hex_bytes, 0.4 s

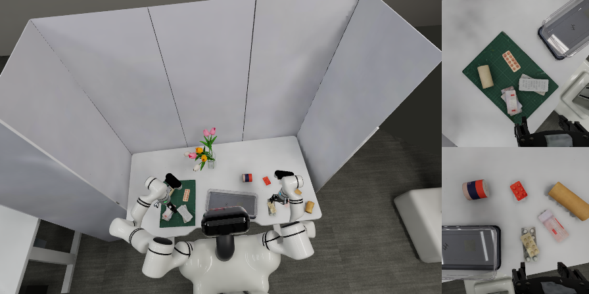R 290 1307 397, -3 100 3, 99 3 -11, 61. L -304 1252 355, 0 100 0, 76 0 -65, 61. Camera 1469, -2 86 50, 100 2 0

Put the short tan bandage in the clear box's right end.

80C85384B7CA7C58400007FF8007FD800800800000
